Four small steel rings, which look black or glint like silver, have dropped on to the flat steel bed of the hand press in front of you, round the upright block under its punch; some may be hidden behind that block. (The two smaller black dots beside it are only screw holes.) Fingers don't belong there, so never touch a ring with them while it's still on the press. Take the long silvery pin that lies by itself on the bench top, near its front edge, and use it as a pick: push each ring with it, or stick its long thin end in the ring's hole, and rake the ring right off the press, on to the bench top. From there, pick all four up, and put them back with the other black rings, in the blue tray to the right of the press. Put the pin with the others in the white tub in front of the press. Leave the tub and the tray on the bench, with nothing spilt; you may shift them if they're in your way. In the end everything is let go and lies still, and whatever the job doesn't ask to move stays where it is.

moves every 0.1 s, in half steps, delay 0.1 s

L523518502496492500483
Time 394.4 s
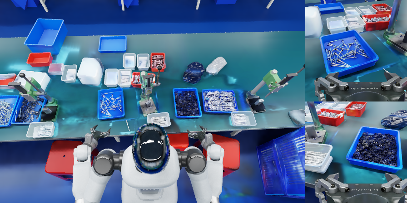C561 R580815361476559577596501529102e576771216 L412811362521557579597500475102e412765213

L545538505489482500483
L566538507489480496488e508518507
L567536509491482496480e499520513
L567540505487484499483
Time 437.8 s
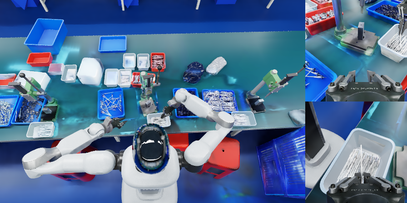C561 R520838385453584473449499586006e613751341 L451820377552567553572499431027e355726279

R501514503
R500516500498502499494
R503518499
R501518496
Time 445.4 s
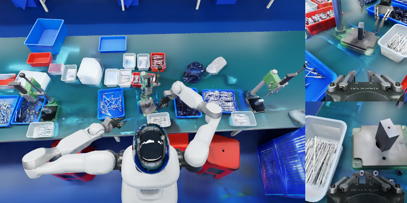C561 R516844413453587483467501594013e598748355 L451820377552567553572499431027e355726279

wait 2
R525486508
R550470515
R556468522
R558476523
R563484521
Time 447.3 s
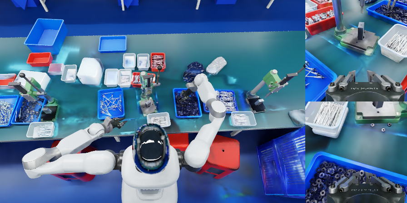C561 R562837427453587483467500594013e600742355 L451820377552567553572499431027e355726279

R517520505
R511524500
R509522499
R507518498e486498509
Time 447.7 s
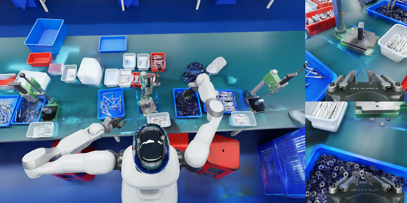C561 R565839428453587484467500594013e598743356 L451820377552567553572499431027e355726279

R507516498e486496509
R515514500
R509510504
R506510502
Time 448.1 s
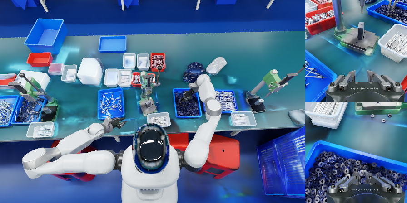C561 R567841429453587484468500595013e596744358 L451820377552567553572499431027e355726279

R501510498
R500510494
R498510493
R498510493
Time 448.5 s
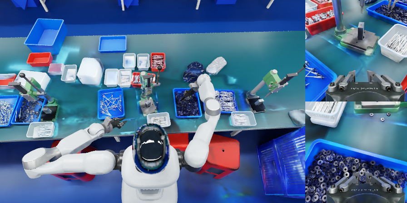C561 R567841429453587484468500595013e595744358 L451820377552567553572499431027e355726279

R498508495
R498508495
R498506495
R499504497
hold
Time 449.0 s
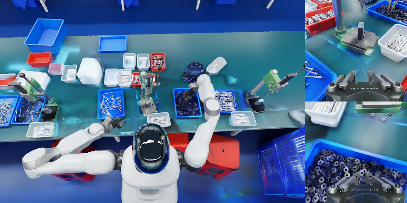C561 R567842429453587483467500594013e595744358 L451820377552567553572499431027e355726279

hold
hold
hold
R500500500500498500514
R500500500500498500509
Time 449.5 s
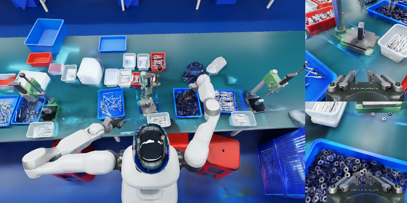C561 R567842429453587483467500594014e596744358 L451820377552567553572499431027e355726279

R470476495499502502507
R441450487499504504500
R426462490502502505500
R425490494502504505500
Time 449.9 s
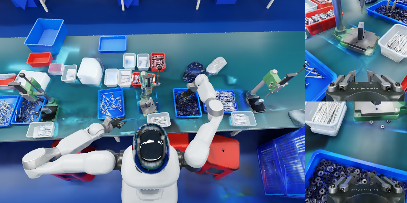C561 R557837427451586484470500595022e599742356 L451820377552567553572499431027e355726279

R428508491500504506500
R429512489498504506500
R429516489498506506500
R422514491500506506500
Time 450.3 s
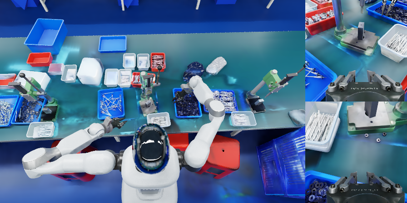C561 R543840425447584486474500597022e600742356 L451820377552567553572499431027e355726279

R425514490500506506500e492504503
R425512490498506506500
R435514490499504504500
R455508493
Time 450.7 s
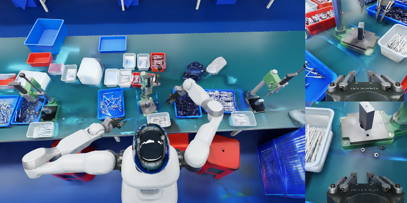C561 R529843424444582488480500598022e598743356 L451820377552567553572499431027e355726279

R464506492499502502500
R464504499499504502500
R461504495
R469504496500502504500
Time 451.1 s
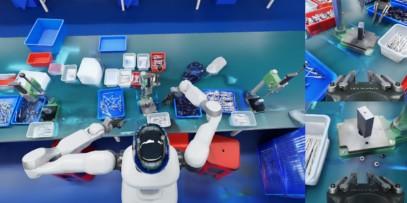C561 R522845423443581489481501598022e597745357 L451820377552567553572499431027e355726279

R475502499e497516497
R481502499
R483500500
R485500500499502502500
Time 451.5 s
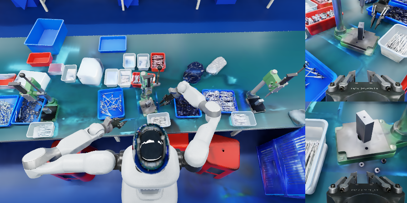C561 R518845422441580489482500598022e596747356 L451820377552567553572499431027e355726279

R485502500
R485500500
R485500500
R491498501
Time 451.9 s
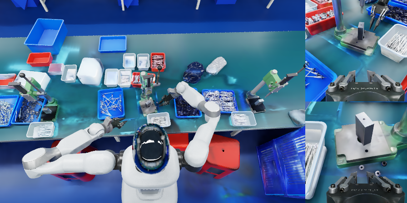C561 R516846422441580490483500599022e596747357 L451820377552567553572499431027e355726279

R496498500
R497498501
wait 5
R489516500
R479532498
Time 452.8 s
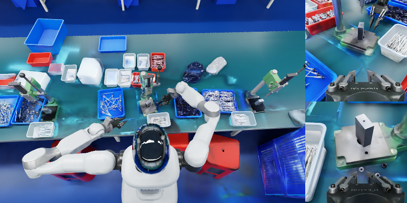C561 R515847422441580490484500599022e595748357 L451820377552567553572499431027e355726279

R477530493
R485522494
R494512498
R498508499
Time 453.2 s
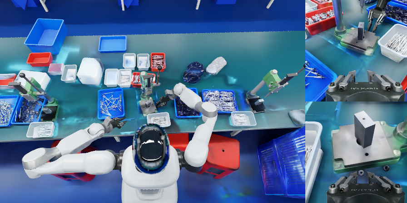C561 R511851421440580490484500599022e592750358 L451820377552567553572499431027e355726279

R500504500500500500478
R501502498500500500478
R501502498500500500487
R501502498500500500487
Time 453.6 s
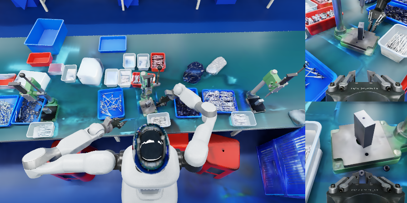C561 R511851422440579490484500599014e592750357 L451820377552567553572499431027e355726279

R503502499500500500487
R504486500
R508472501
R509458504
R508452507
R502468507
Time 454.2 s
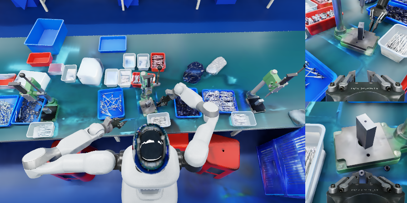C561 R513846421440580489484501599014e595749357 L451820377552567553572499431027e355726279

R500484506
R499492504
R499492504
R500492504
R500492506
R500492504
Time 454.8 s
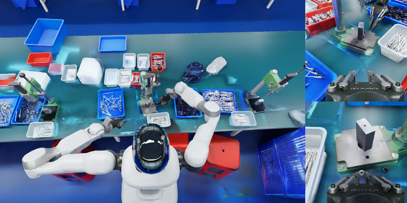C561 R513845421440580490484501599014e595747357 L451820377552567553572499431027e355726279

R500496504
hold
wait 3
R534478496500504500490
R569458493500510500490
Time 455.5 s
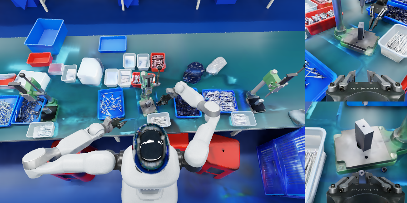C561 R514843421440579490484501599014e598746355 L451820377552567553572499431027e355726279

R586462495501512498490
R574476493500510500490
R558486490500508500490e543500463
R564494491500508500490e539504462
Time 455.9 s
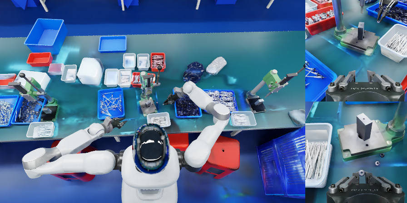C561 R531836421440580496492500600014e609742348 L451820377552567553572499431027e355726279

R565502487499508502490
R566510485498506499490
R565508487498506499490
R570508487498508499490
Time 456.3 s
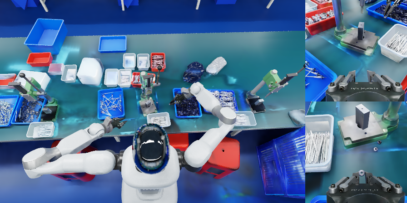C561 R543836420440580498497499600014e615742342 L451820377552567553572499431027e355726279

R569510489498508499490
R565510487500508500490e524510466
R558510489499508502490e521514469
R554510489497506501490
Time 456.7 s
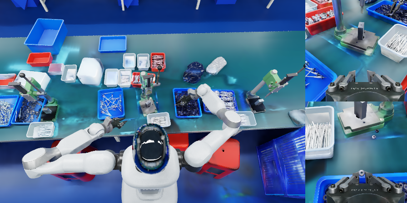C561 R557836418439580502502499600014e620742337 L451820377552567553572499431027e355726279

R540510490
R529516492
R523522492498502499490
R518524492
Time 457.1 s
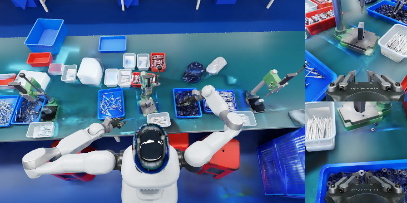C561 R563838418440580503504500600014e621742335 L451820377552567553572499431027e355726279

R514522493
R511520494
R509518493
R507518492
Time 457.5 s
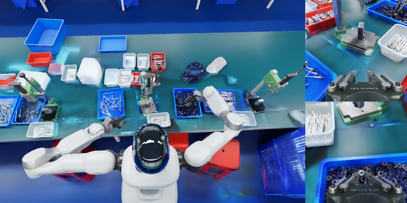C561 R566840418440580503505499600014e621743334 L451820377552567553572499431027e355726279

R508518490498502499490
R506518490
R504514491
R503510493
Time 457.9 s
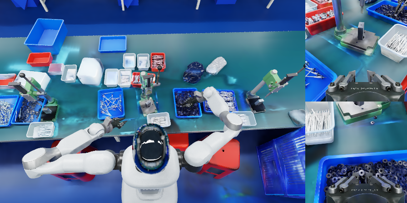C561 R566841417440580503505500600014e621744334 L451820377552567553572499431027e355726279

R502510494
R502510494
R501506496
hold
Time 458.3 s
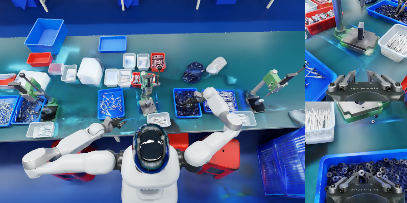C561 R567842417440580503505500600014e621744334 L451820377552567553572499431027e355726279

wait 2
R501502498500500500514
R501502498500500500509
R470476505500500500506
R441450513
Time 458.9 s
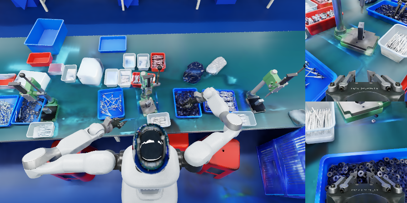C561 R566842416440580503506502600022e621744335 L451820377552567553572499431027e355726279

R423460526503496503500
R422488529503494503500
R425508526
R457506517
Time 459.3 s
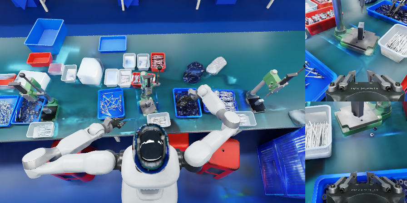C561 R551838421439579502504501600022e617744339 L451820377552567553572499431027e355726279

R459508516e479520515
R446512522e470526522
R422512523500496500500
R452506513
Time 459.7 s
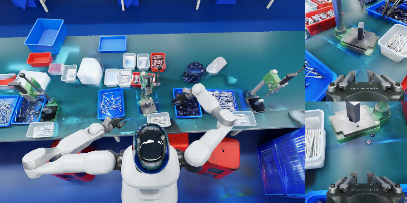C561 R540841424440580501503501600022e612748344 L451820377552567553572499431027e355726279

R457508515
R448512523
R431512522
R454510512
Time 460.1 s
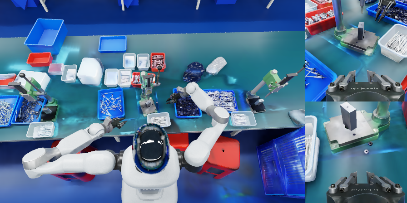C561 R530843428440580501502500600022e605750348 L451820377552567553572499431027e355726279

R468508511500498500500e474518511
R470510512e474520511
R461506511
R470504510
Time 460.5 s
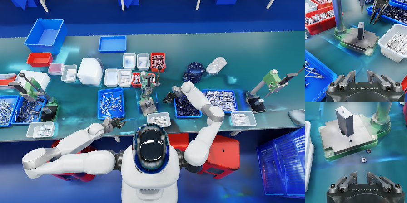C561 R524844430440580500501500600022e600753351 L451820377552567553572499431027e355726279

R479504509
R482502508
R484502507
R485502505
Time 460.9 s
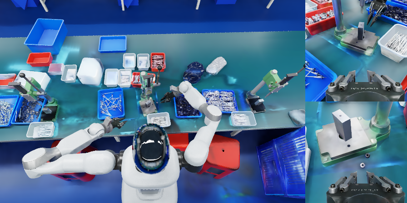C561 R520845431440580500501500600022e597754353 L451820377552567553572499431027e355726279

R485502505
R485502505
R487502506
R492500503
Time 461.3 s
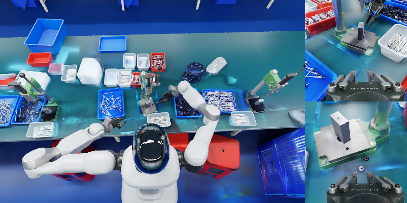C561 R518846432440580500501500600022e595754354 L451820377552567553572499431027e355726279

hold
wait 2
R487516501
R476530501
R475530497
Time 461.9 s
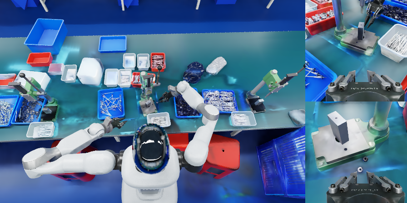C561 R516848433440580501502500600022e593755355 L451820377552567553572499431027e355726279

R484522498
R494512500
R498506499
R500502500500498500478
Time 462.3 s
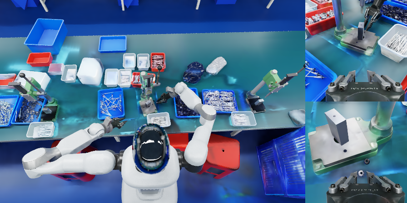C561 R514851433440580501502500600022e591757355 L451820377552567553572499431027e355726279

R499502497500498500478
R499502497500498500487
R501502498500498500487
R501502498500500500487
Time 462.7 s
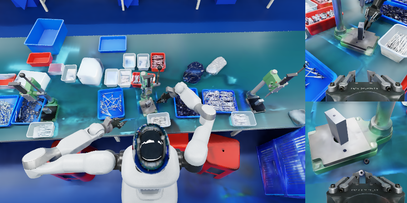C561 R514851433439579501501500600013e591757355 L451820377552567553572499431027e355726279

R503486499
R505472498
R510460502
R510452508
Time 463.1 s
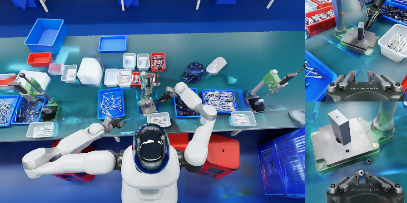C561 R515849431440580500501501600013e593756355 L451820377552567553572499431027e355726279

R505466509
R501480509
R500490506
R502490507
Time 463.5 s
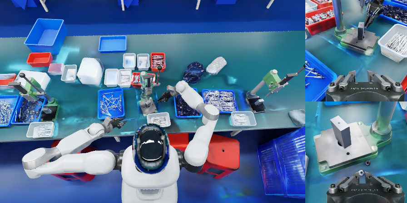C561 R515845431440580500501501600013e594754355 L451820377552567553572499431027e355726279

R502490507
R502490507
R502492505
R501496503
hold
